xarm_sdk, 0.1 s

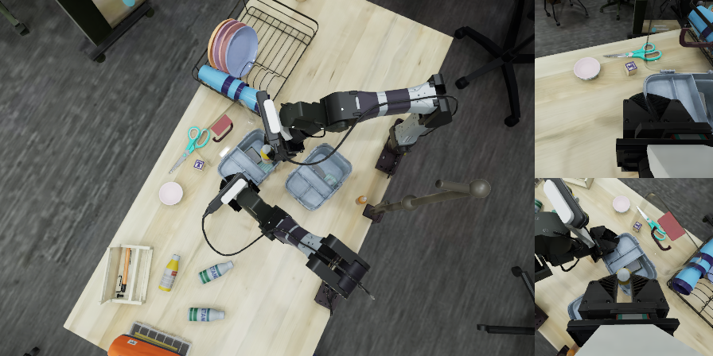R 367 12 239, 49 44 -75, 67 -75 0, 24. L 460 131 93, 82 -25 -52, -29 -96 0, 4. Camera 239 257 1244, 9 -16 -98, -90 -45 -1
right.set_servo_cartesian([366.7, 11.9, 239.2, -179.9, -41.4, 41.6])
right.set_gripper_position(219)
left.set_servo_cartesian([459.7, 130.8, 92.8, -179.8, -58.9, -17.1])
left.set_gripper_position(38)

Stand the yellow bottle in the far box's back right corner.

right.set_servo_cartesian([409.3, -20.7, 238.9, -180.6, -45.3, 31.5])
right.set_gripper_position(0)
left.set_servo_cartesian([459.8, 130.9, 92.8, -179.7, -58.9, -17.1])
left.set_gripper_position(0)
